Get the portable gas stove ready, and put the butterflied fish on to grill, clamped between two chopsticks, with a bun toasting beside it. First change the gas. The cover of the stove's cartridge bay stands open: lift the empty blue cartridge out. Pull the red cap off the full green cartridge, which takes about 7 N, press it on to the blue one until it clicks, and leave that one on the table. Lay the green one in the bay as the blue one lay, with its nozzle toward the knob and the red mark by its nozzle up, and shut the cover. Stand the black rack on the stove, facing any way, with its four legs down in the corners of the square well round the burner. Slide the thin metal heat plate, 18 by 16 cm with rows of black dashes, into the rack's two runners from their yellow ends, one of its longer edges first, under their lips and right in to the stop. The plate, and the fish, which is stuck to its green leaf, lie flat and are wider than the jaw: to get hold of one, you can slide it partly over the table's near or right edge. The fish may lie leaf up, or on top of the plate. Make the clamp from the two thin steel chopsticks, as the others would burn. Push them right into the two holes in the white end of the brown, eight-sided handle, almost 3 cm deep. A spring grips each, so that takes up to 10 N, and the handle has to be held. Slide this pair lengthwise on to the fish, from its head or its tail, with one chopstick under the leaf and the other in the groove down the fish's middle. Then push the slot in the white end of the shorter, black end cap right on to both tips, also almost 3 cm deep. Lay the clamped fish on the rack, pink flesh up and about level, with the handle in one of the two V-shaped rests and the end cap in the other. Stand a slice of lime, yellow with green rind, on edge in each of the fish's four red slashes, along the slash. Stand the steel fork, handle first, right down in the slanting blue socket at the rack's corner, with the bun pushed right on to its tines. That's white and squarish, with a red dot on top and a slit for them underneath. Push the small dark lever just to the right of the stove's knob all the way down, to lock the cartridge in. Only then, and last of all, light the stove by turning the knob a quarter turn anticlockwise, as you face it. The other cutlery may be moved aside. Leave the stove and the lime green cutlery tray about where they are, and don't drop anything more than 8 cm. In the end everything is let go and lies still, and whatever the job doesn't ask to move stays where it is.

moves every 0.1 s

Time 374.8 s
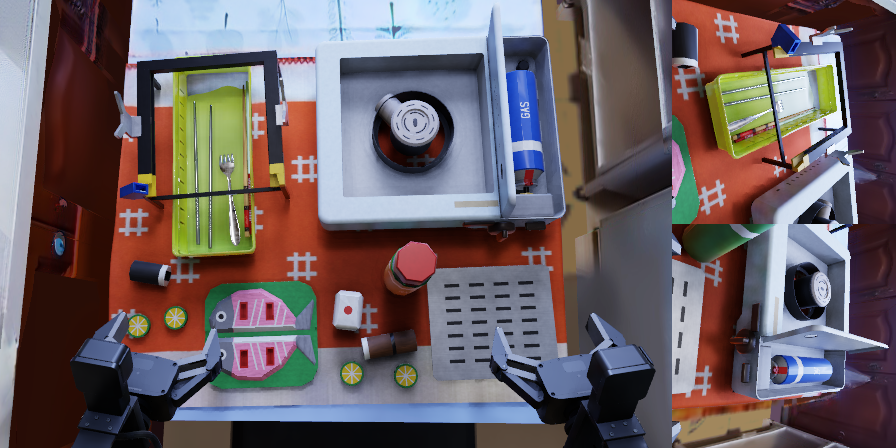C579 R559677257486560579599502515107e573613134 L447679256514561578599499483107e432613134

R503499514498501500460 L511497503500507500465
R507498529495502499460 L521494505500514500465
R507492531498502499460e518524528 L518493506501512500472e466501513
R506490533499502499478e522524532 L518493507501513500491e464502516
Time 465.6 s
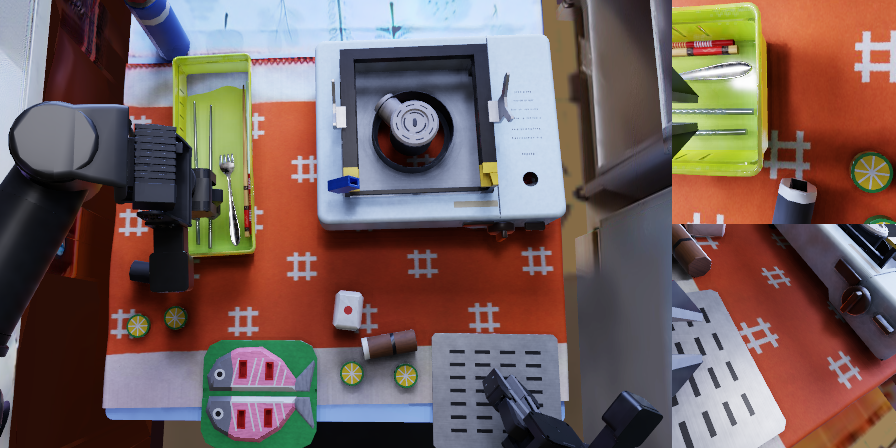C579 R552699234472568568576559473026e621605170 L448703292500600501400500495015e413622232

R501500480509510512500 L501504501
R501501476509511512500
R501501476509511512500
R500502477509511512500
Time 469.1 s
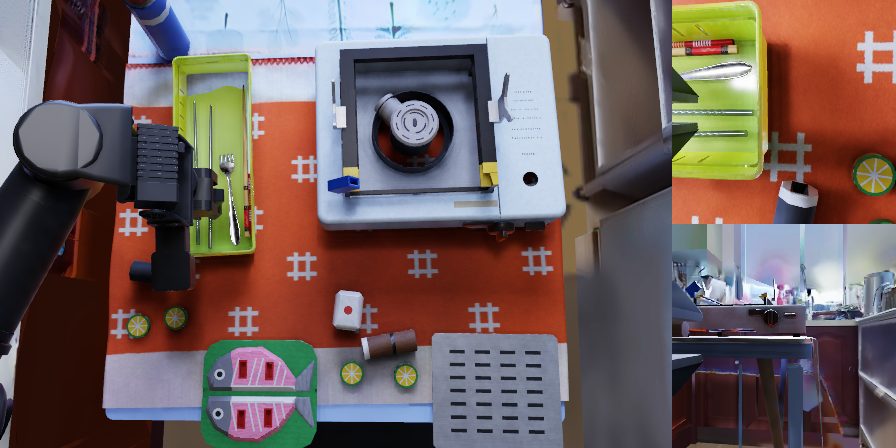C579 R553709204499500600500600500026e574628150 L448703293500600501400500495015e413622233

R502500502
R502500502
R502500502
R502500502
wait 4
R500500508
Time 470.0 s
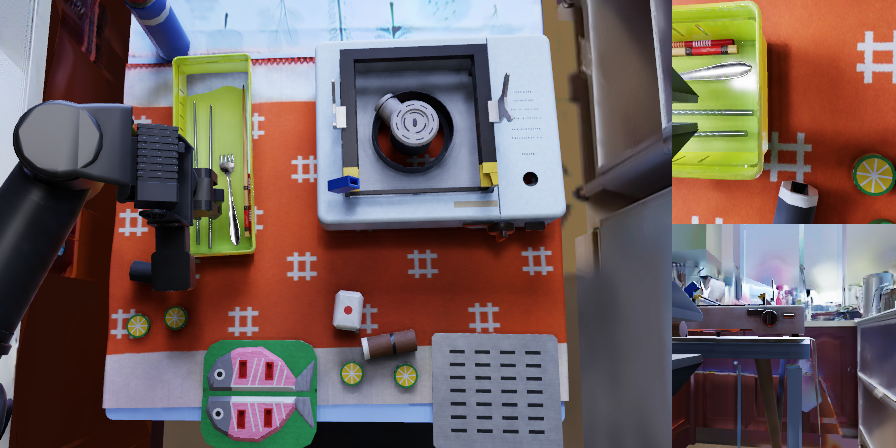C579 R553710204500500600501600500026e574628150 L448703293500600501400500495015e413622233

R500500514
R500498516
R499499510
R499499508
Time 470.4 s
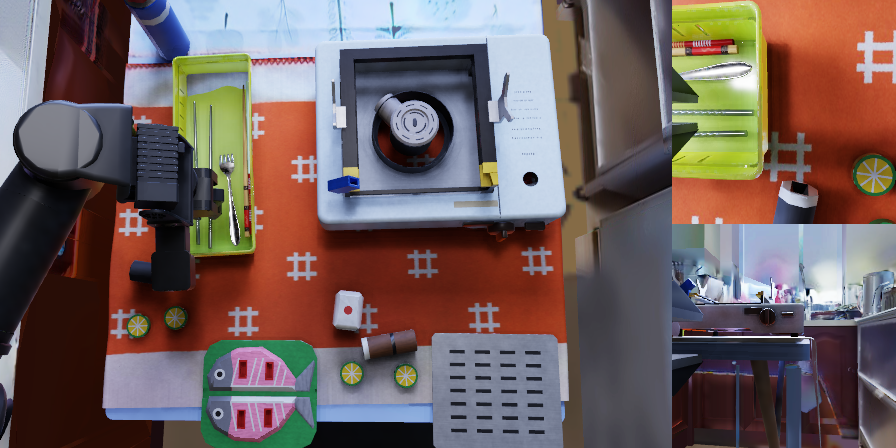C579 R553710209500500600500600500026e575628151 L448703293500600501400500495015e413622233

R499499508
R500499508
R500499508500501500500
R500499508
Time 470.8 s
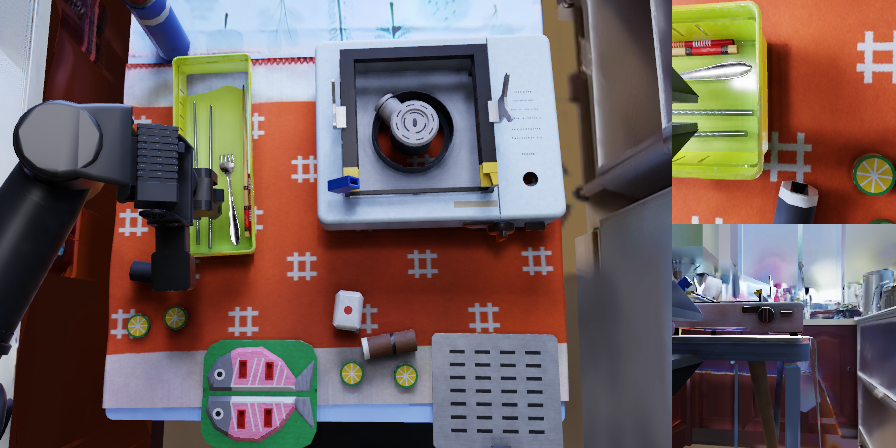C579 R553710212501500600500600500026e575629152 L448703293500600501400500495015e413622233

R499499507
R499499506
R499499504501500500474e505502505
R500499502501500500474e505502505
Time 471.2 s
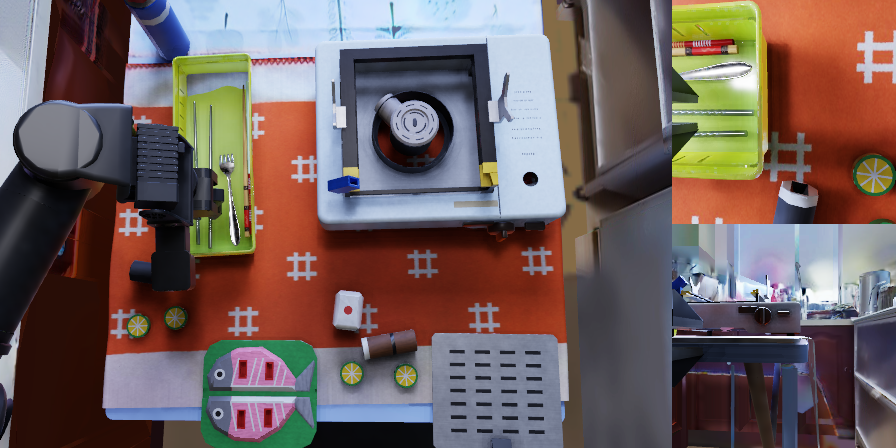C579 R554710214502500600500600500009e576629153 L448703293500600501400500495015e413622233

R498499502500498500485
hold
hold
R498499499
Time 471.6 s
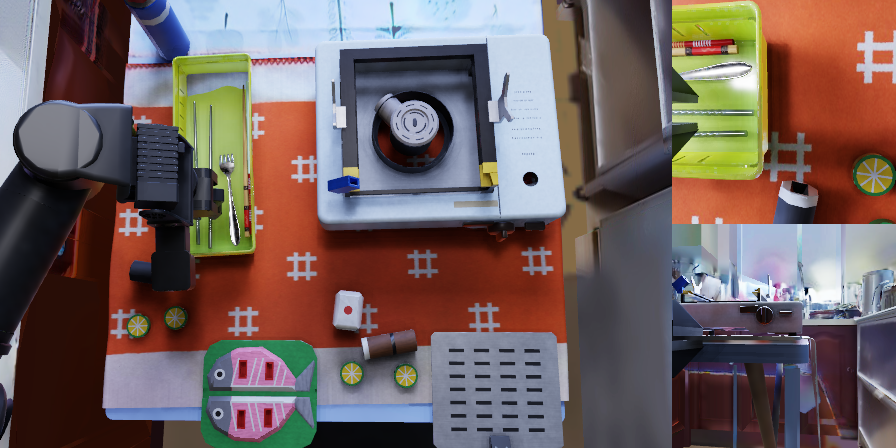C579 R553710214500500600501600500003e578628152 L448703293500600501400500495015e413622233

R498499499
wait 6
R499477501
R499455502
R491452512
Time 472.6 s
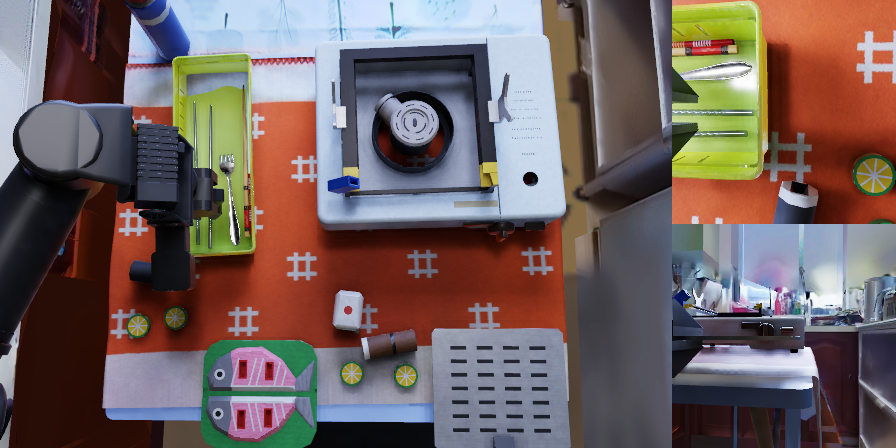C579 R552699216500500600501600500003e583624149 L448703293500600501400500495015e413622233

R484460524
R481468531
R483476528501499501497
R484481527e498501500
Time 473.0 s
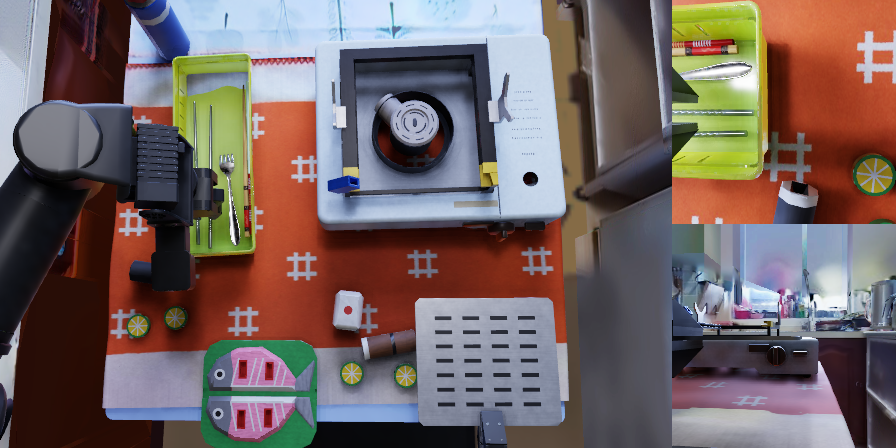C579 R545687226499501600501600499003e586621147 L448703293500600501400500495015e413622233

R491488519e497500499
R491488518
R487486523500499500497
R482479530
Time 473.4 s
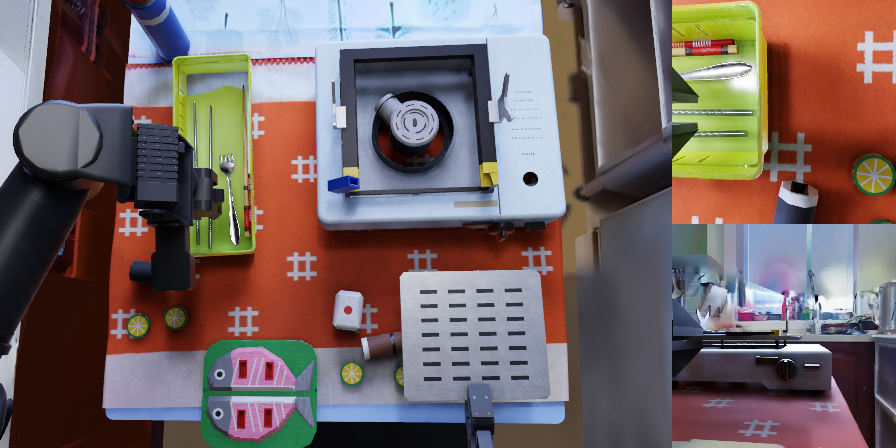C579 R540682235498501600501600499003e585623148 L448703293500600501400500495015e413622233

R490487519
R488491519
R483493526500499500497
R479488533
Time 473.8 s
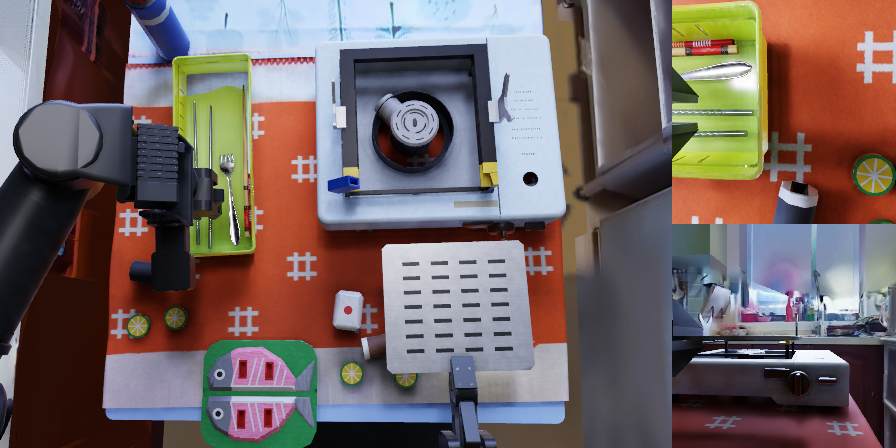C579 R534678245497501600501600499003e582627152 L448703293500600501400500495015e413622233

R480493532e485513511
R482498528501499501497e483512511
R486502524
R490502520
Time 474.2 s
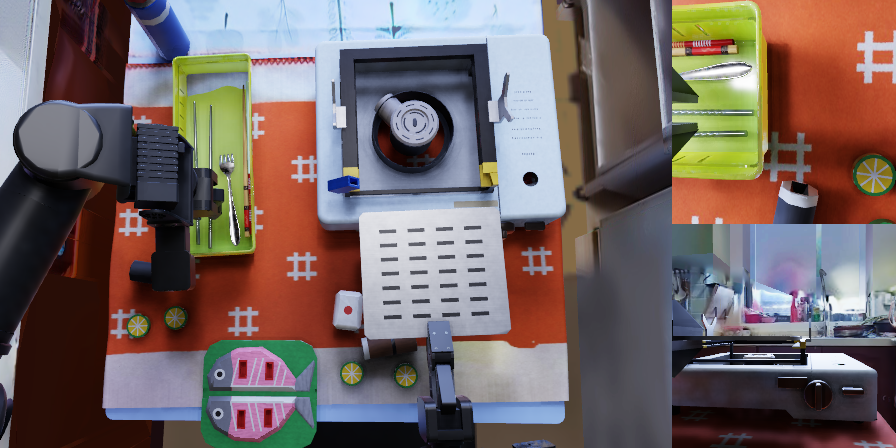C579 R528678253496501600500600499003e578630155 L448703293500600501400500495015e413622233

R492500515
R495500512
R497501511
R498501511
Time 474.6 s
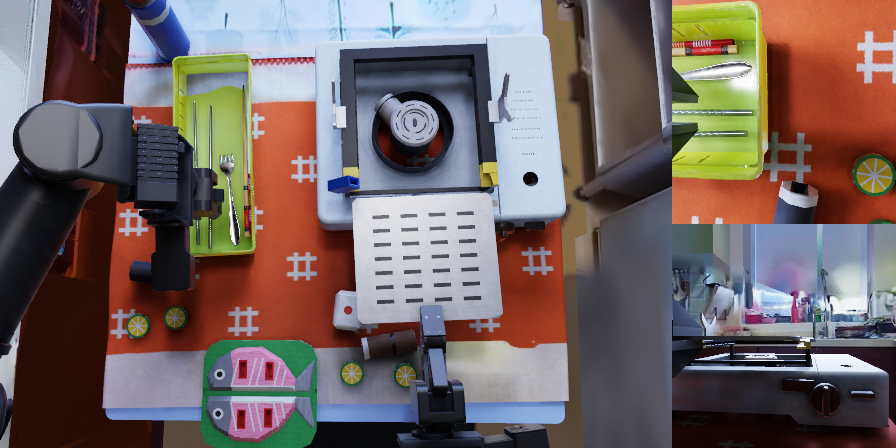C579 R526679258496500600500600500003e576632158 L448703293500600501400500495015e413622233

R499501510e502505511
R500500509e503505511
R499499509
R499501508
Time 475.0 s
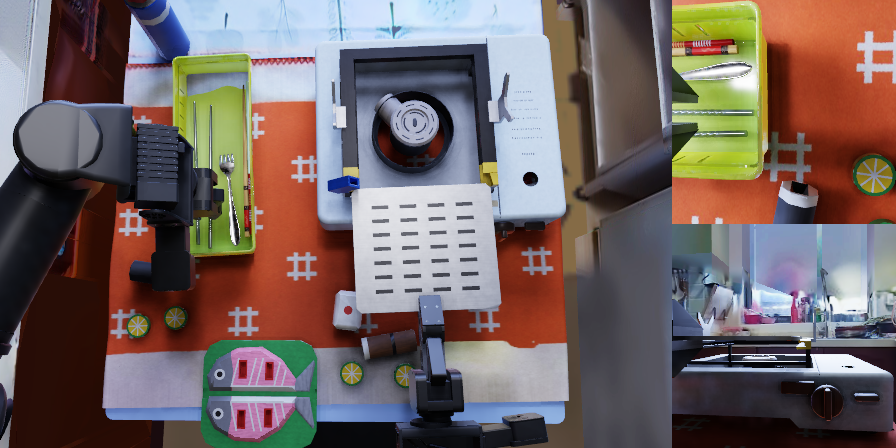C579 R526679261496500600500600500003e576634161 L448703293500600501400500495015e413622233

R500501507
R500501505
R500500503
R500500502
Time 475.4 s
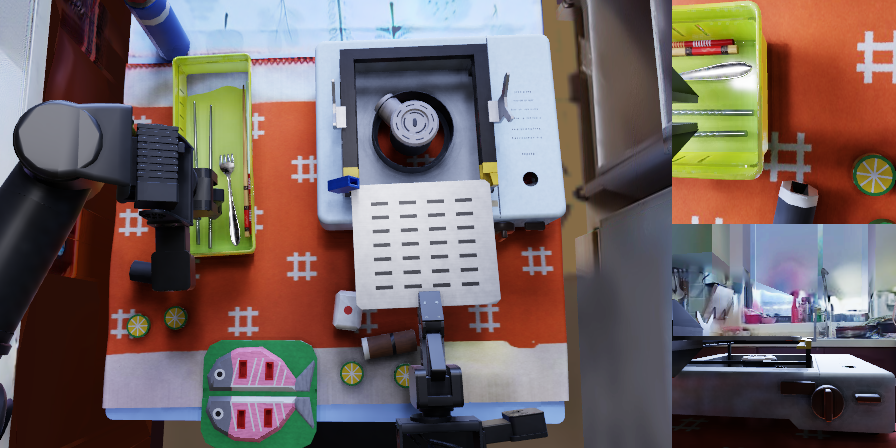C579 R526679262496500600500600500003e576634162 L448703293500600501400500495015e413622233

hold
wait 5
R500503501
R500505502
R500505503500501499497
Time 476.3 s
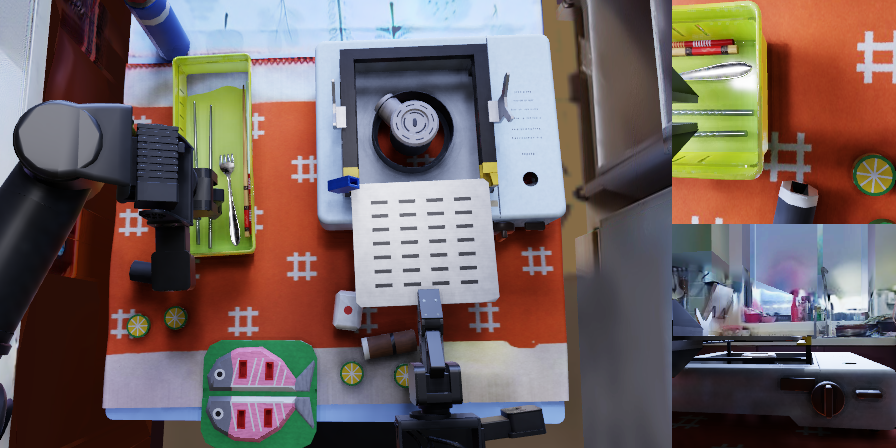C579 R526681263496500600501600500003e575635163 L448703293500600501400500495015e413622233

R500505502
R500505501
R500505500
R500503503
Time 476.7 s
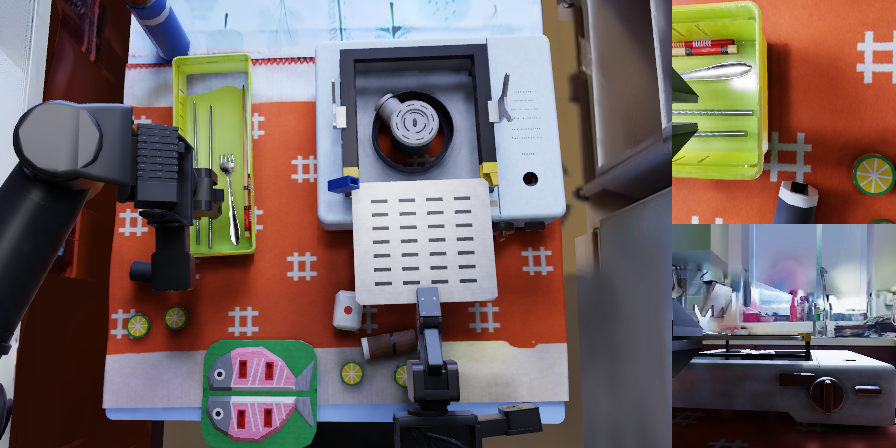C579 R526682263497500600501600500003e574635164 L448703293500600501400500495015e413622233

R500502505e504503510
R501502505e505503510
R500501505
R500501505
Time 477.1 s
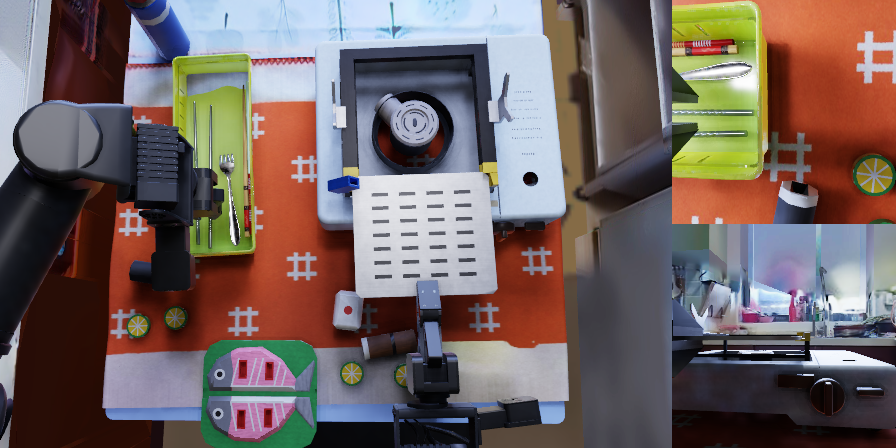C579 R526682265497500600501600500003e575636167 L448703293500600501400500495015e413622233

R500501505
R500501505
R500501506
R500501505
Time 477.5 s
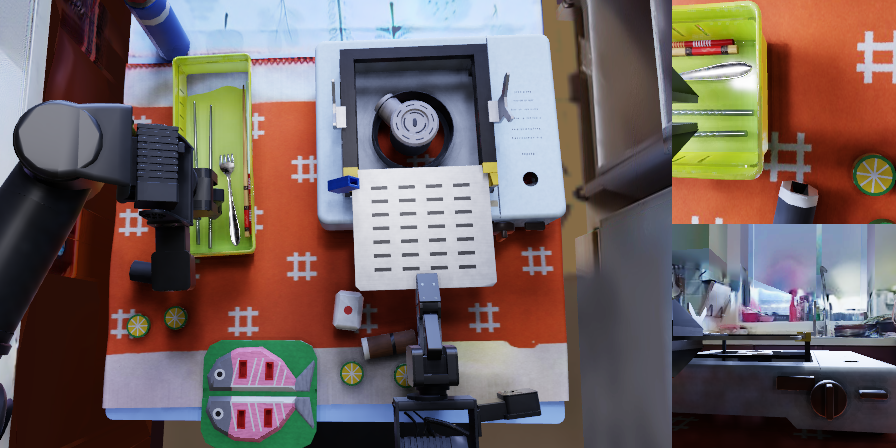C579 R526682268497500600501600500003e575637168 L448703293500600501400500495015e413622233

R500501503
Re503501505
Re503501505
hold
